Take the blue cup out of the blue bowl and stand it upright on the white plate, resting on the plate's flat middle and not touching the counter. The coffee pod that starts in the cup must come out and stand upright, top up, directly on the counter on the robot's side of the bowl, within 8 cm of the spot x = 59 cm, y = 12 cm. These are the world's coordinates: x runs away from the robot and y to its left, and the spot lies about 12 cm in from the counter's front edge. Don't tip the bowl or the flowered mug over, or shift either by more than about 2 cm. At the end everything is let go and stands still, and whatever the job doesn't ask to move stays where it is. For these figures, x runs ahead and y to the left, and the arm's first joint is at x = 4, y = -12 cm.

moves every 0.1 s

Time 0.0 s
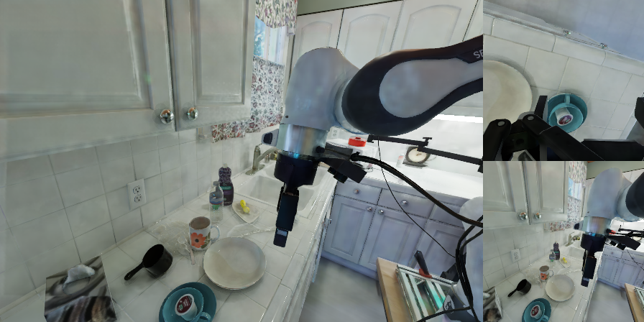C520 R523570329488598484473481406088e648483323

R489510501502501498475
R478520502504502497475
R467528504505503495477
R458532505507504494487
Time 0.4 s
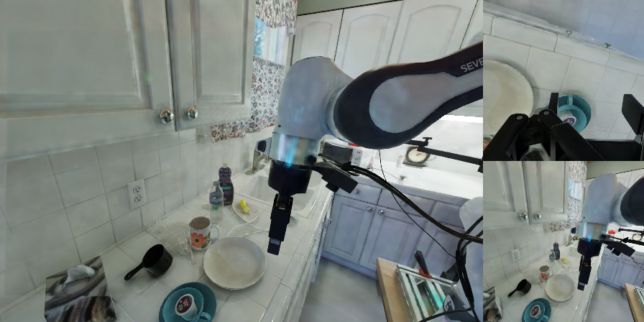C520 R520576329490599487471484406065e643483324

R453533506507504494500
R451532507507504494500
R451531507507504494500
R450530508507504494500
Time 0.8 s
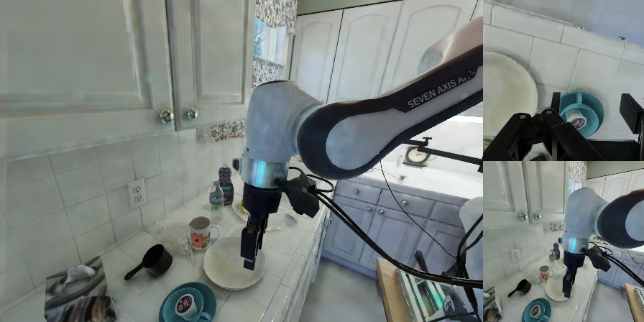C520 R509586330496600493467492406064e627486328

R450530507507505494500
R451530506507505494500
R452531505507505494500
R453530504507504493500
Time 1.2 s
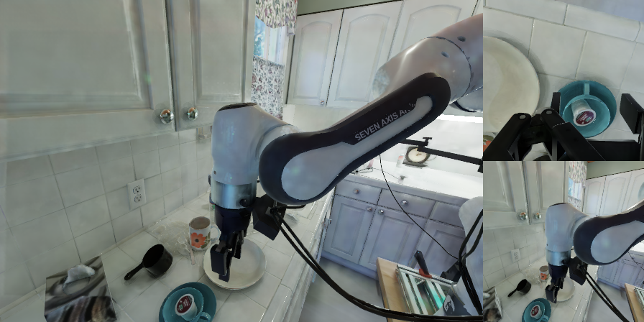C520 R497596332500600499463499407064e612492331

R454530504507504493500
R454530505507504493500
R454531507508505493500
R454532508508505493500
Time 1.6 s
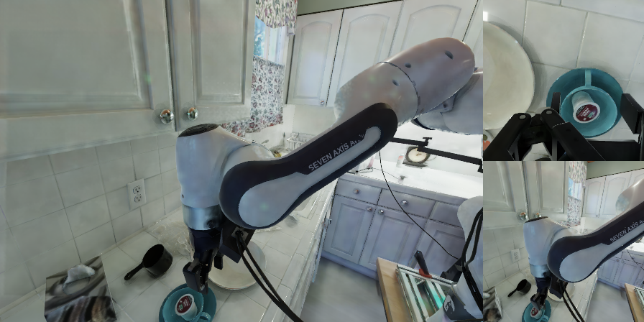C520 R486605332506600504460506409064e597501333

R455533508509505493500
R457532507508504493500
R465523506507503495500
R470520506506503495500
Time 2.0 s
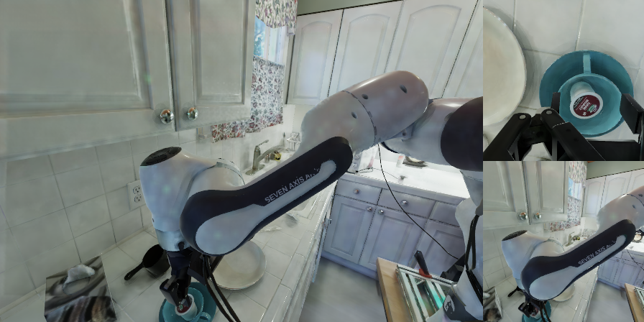C520 R477615333512599508458513410064e585514332

R475516507506503496500
R478514507506503496500
R480512507506502497500
R483510506506502498500
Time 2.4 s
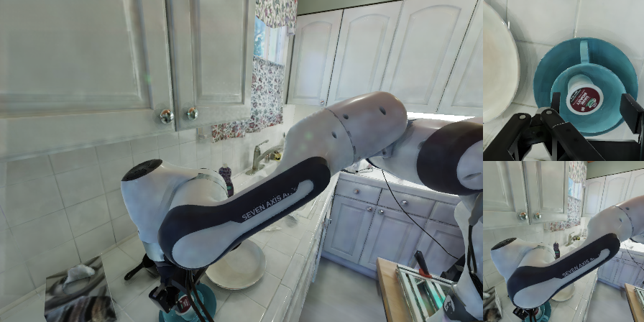C520 R472620334515598510457516411064e579522331

R485508506506502498500
R487506505505502498500
R488505505505501498500
R489504505505501498500
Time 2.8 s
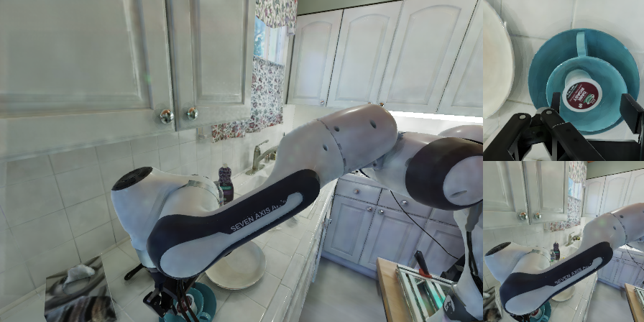C520 R470623334517598512456518412064e576527330

R490504506505501498500
R492502505505501499500
R493500505504501499500
R495498505504501499500
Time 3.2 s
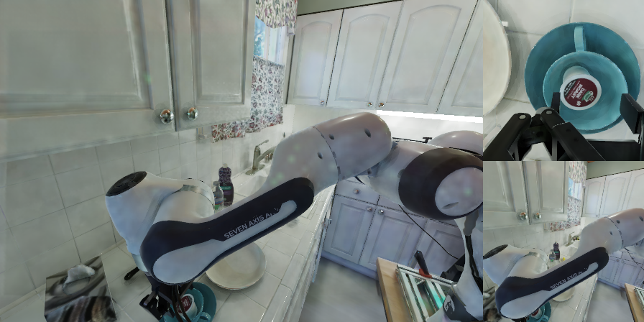C520 R468625334517598513456519412064e574531330

R497497505504501499500
R497496505504501499500
R498496504504501499500
R498497503503501500500
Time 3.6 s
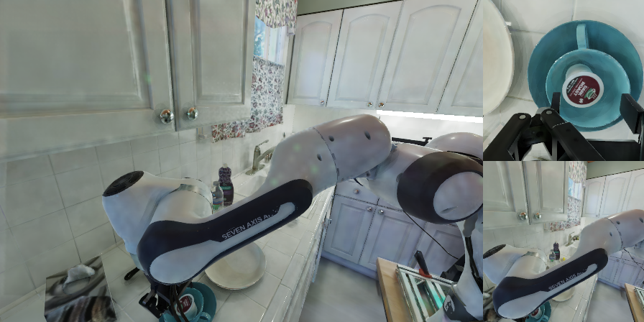C520 R468624335518597514455521413064e573532329

R498499502
hold
hold
hold
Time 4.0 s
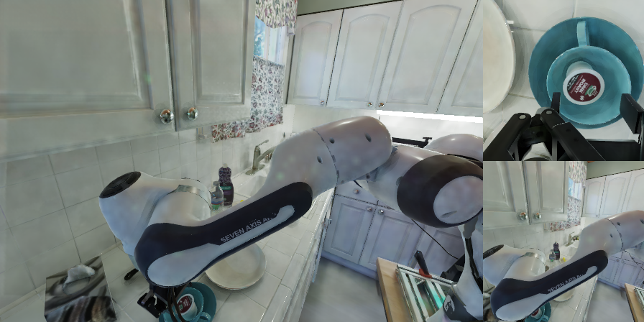C520 R467624335518597516455522414064e573533329

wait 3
R502506502
R504513504
R505520505
R506525505
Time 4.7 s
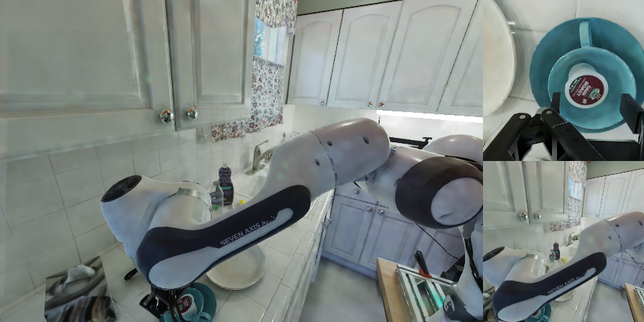C520 R468627336519597516455523414064e573533329

R505527505
R505526505
R504521504
R504517504
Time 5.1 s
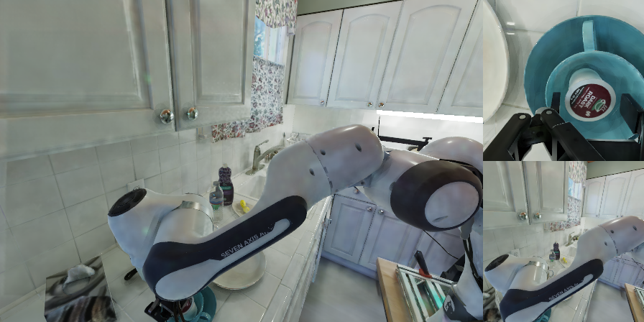C520 R469634337519597516455523414064e572535330

R503510502
R502506501
R501503500
hold
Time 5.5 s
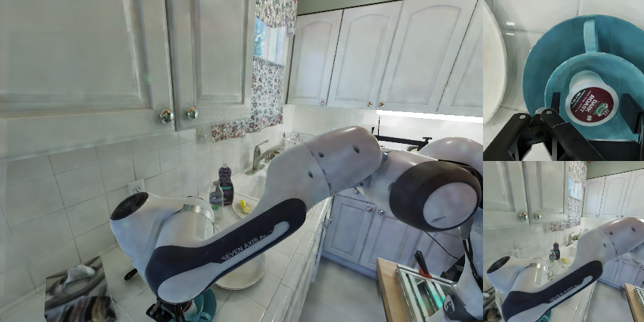C520 R469635338519597516455523414064e572535330

R501501500500499501460
R501501500500499501460
R502500500500500501460
R503499499499500501460
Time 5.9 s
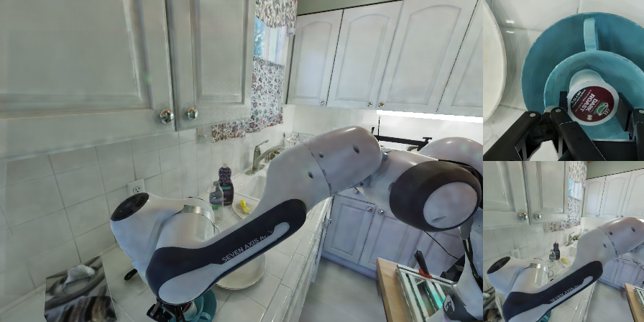C520 R469636338518597516455523414051e572535330

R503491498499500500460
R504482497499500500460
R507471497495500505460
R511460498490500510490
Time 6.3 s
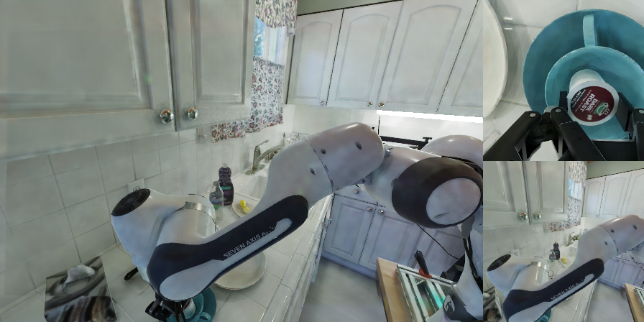C520 R468633338515598516455521413049e574532331

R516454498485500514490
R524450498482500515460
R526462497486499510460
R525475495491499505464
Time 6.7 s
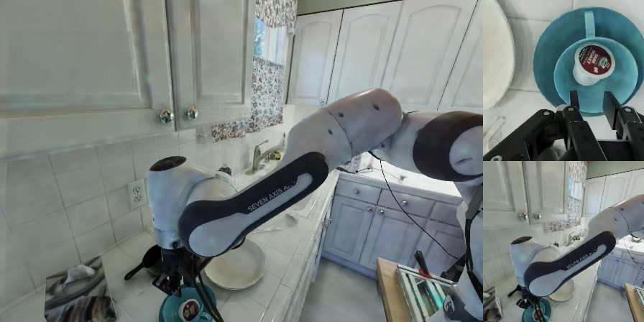C520 R469621340501600504452504413028e582518336

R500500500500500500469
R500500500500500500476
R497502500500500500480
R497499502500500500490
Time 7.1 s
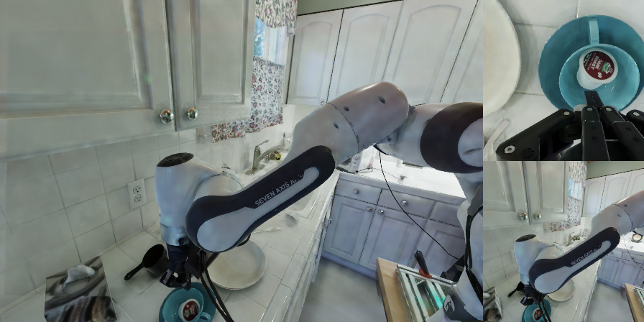C520 R470620340501600504452504412001e584515336

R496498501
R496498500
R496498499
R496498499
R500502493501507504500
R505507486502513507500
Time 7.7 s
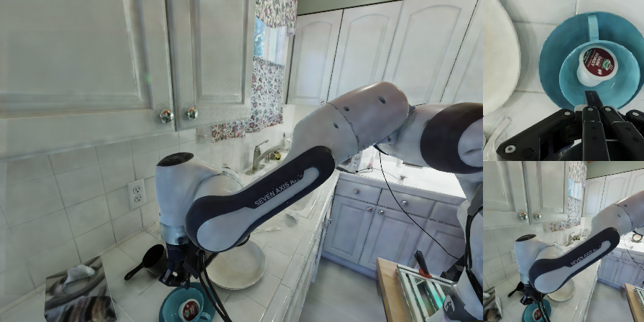C520 R469620340499600504449503414001e584515335

R510511481503517508500
R517512480503517508500
R520508485503516507500
R519505492503511505500
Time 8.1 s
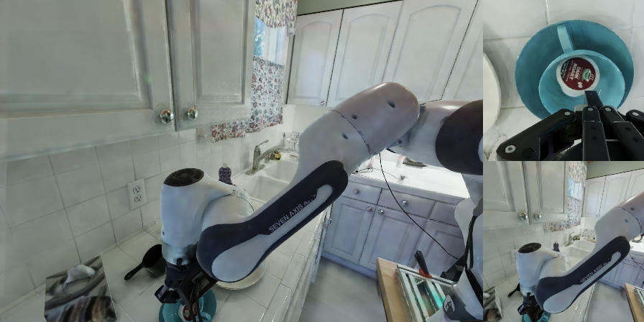C520 R469625334491599507436500423001e585513332

R518504497502507503500
R515504500502504501500
R513505501501503501500
R512506500
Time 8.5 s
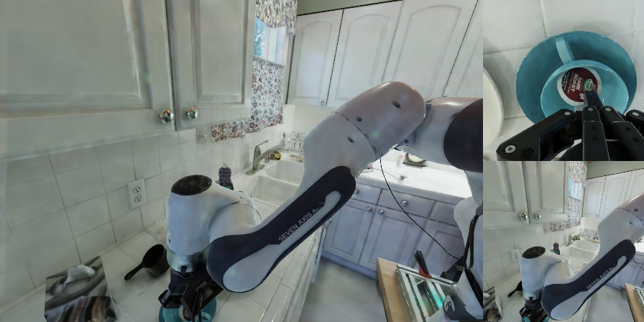C520 R471627333490599508433499426001e586512331

R511506499
R510504499
R509501499
R508500500
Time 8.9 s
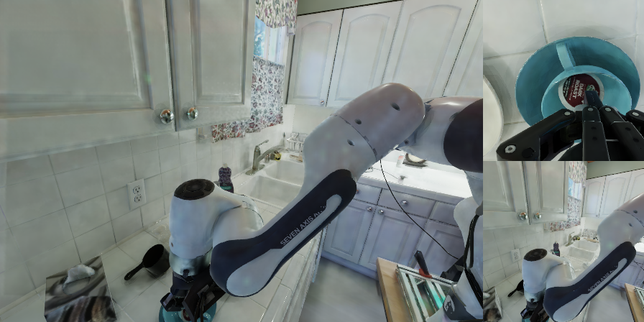C520 R472629333490599508432499426001e586512331

R507499500
R507499501
R507498501
R507498500
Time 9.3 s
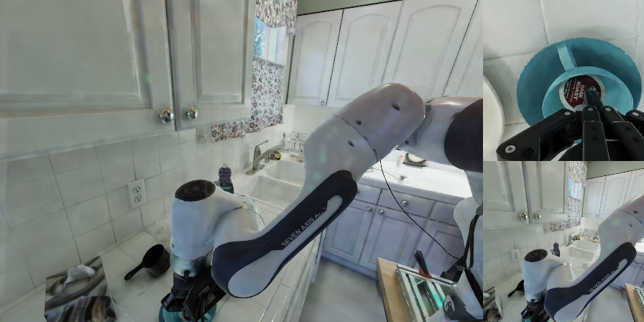C520 R473629333490599508432499427001e586511331

R506497500
R504497500
R502498500
hold
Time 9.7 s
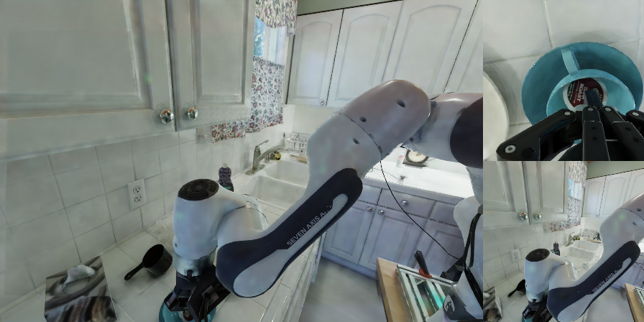C520 R474628333490599509432499427001e587510331

hold
hold
R499501500
R498501500
R498501500
R498501500
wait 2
R499503500501501500500
R500505500
R498506501
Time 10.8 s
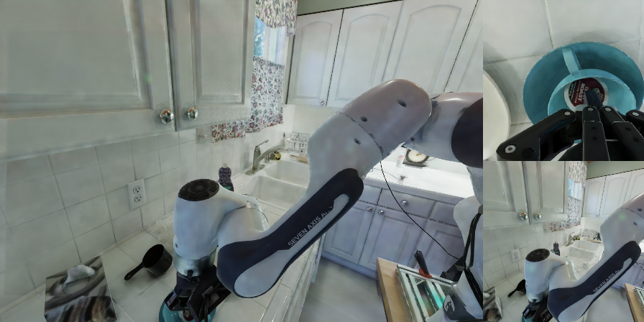C520 R474629333490599509432500427001e588510330

R497507502
R494506504
R492505506
R490504506
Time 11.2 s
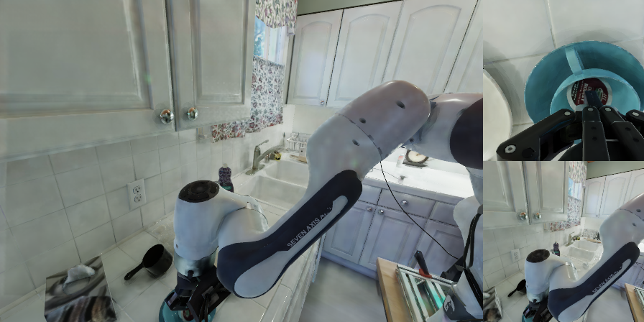C520 R474629334490599510431500427001e587510330

R487504507
R486504507
R486504507
R487504506
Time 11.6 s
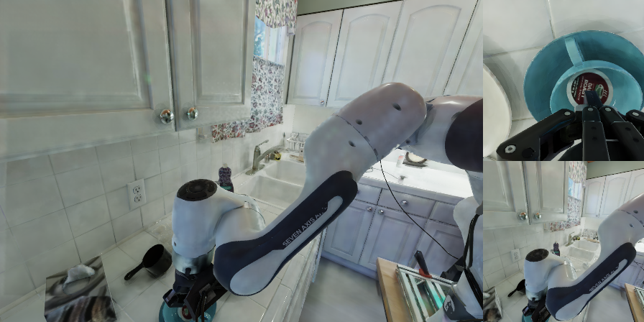C520 R472629336489599510431500428001e586511331

R489504505
R491504504
R493504504
R494503503
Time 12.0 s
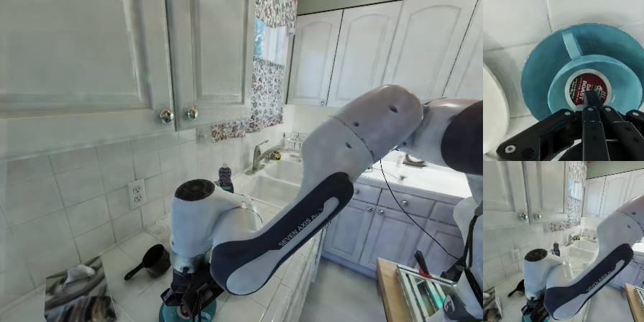C520 R471629336488599511430500428001e586512331

R495502503
R495500502
R496498502
R498494501
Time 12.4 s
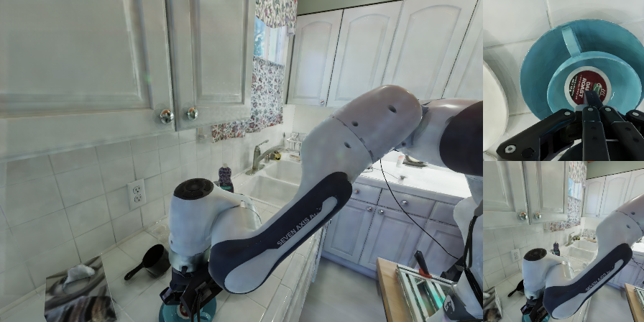C520 R470629337488599511431500428001e585512331

R500490499
R501490498499499498540
R502490498499499498540
R503492498499499498540
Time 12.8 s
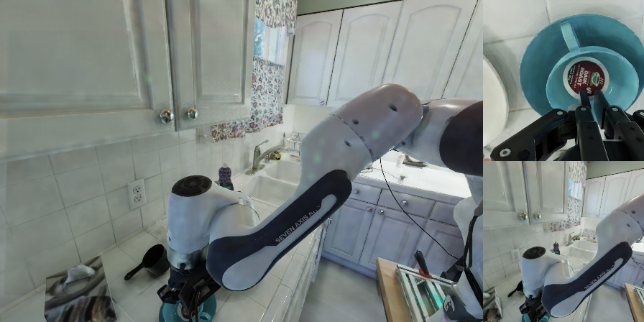C520 R469627337488599511431500428016e585512331

R504493497499499498540
R504494497499499498540
R504495497499499498534
R504495497499499498525
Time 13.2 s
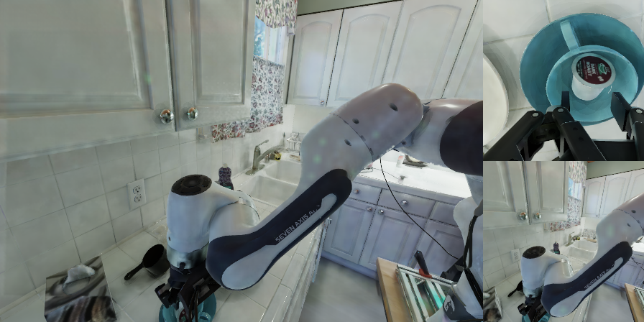C520 R469627337488599511431500428051e586512331

R504495497499499498516
R503495497499499498508
R502496498
R501498499
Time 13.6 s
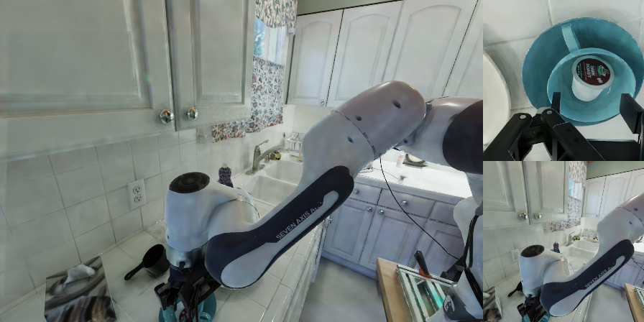C520 R470626337490599511431501427063e586512331

hold
hold
R500502500
R500502499
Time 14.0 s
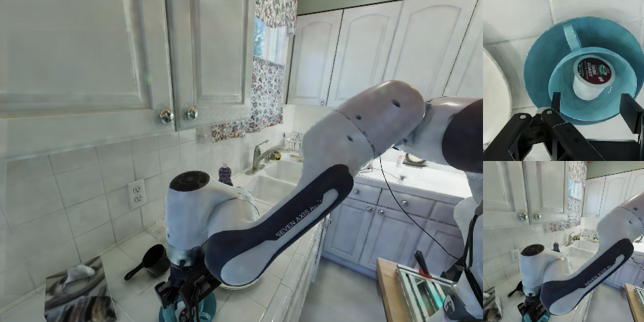C520 R470625337490599511431501427063e586512331

R500502498
R500502498
R500502499
hold
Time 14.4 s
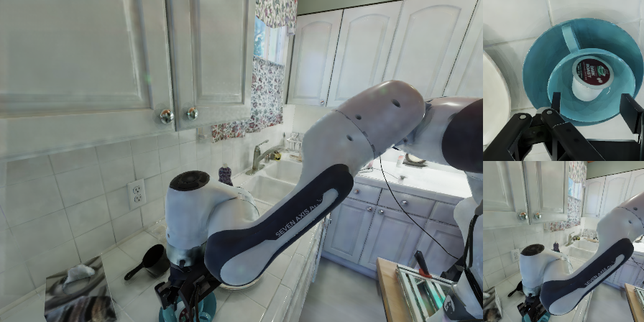C520 R470625337490599510431501427063e586512331

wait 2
R501505497503503504493
R502507495505506507493
R502508493507508509494
R503505495508506508500
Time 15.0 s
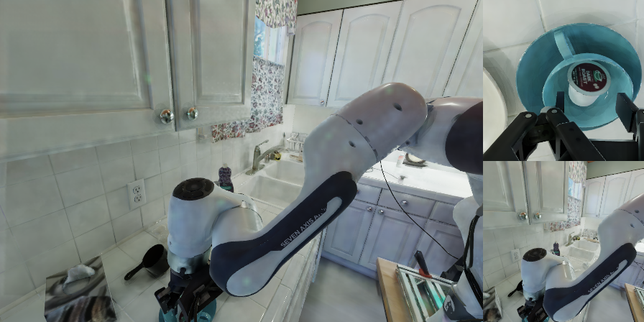C520 R470628335487598512428499430056e586512329

R504501496508506508500
R504499498509507509500
R505498499509508510500
R506498498509508511500
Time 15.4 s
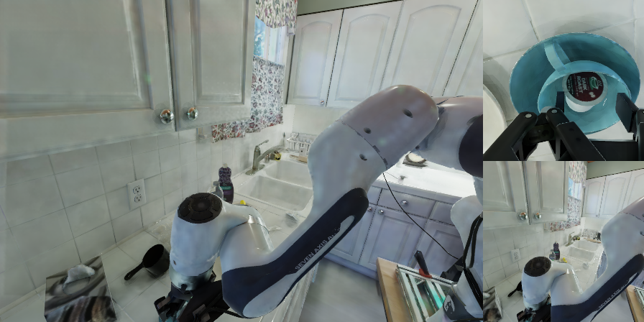C520 R470630333482596519424499435056e586511326

R506496498507505508500
R506494499505503506500
R505492501504501504500
R503492503503501504500
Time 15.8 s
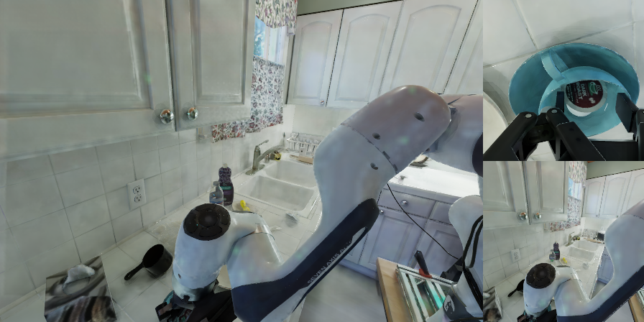C520 R471631332479595523422498437056e587511323

R503492503503501504500
R503493503503501503500
R504494501502500502500
R503496500
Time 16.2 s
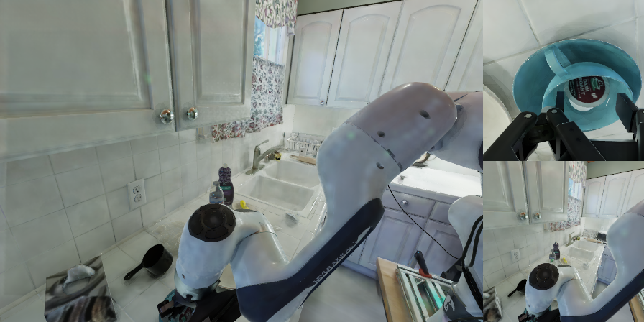C520 R471630333477594525422498438056e588509322

R501498500
R500499500
hold
hold
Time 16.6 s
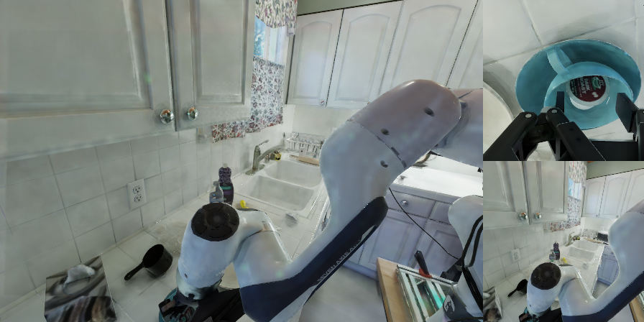C520 R472629333477594525422497438056e589509322

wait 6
R497507501
R495512503
R495512503
R494515504
R493516504
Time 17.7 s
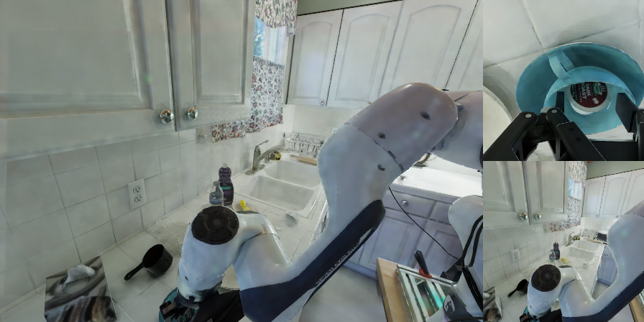C520 R472631333477594525422498438056e588510322

R492515504
R492514504
R491514503
R491514503
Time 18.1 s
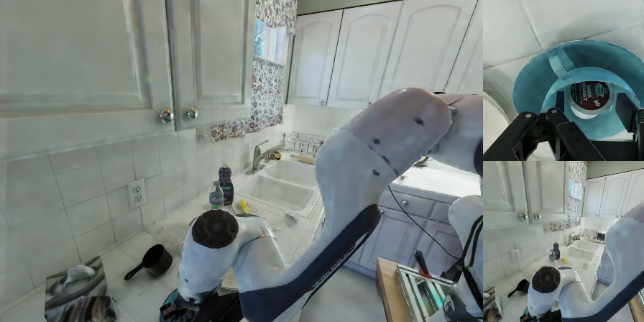C520 R472633334477594525422497437056e587511322

R492516503
R492515504
R493513503
R493511503
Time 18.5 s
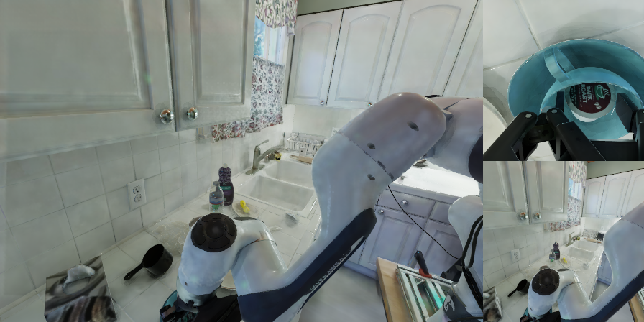C520 R471635334477594525422497437056e586512322

R494509502
R494508502
R494508502
R494508502
R495507501
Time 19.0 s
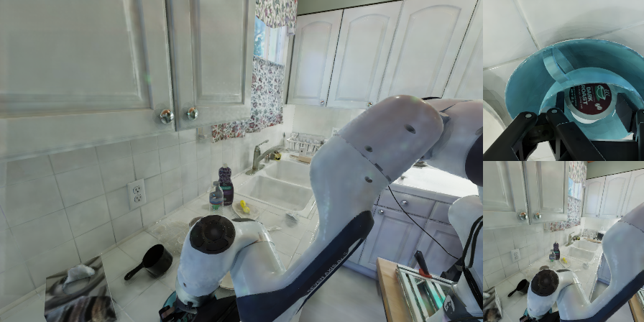C520 R471636334477594525422498437056e585513322

R496505501
R497502500
hold
R499498499
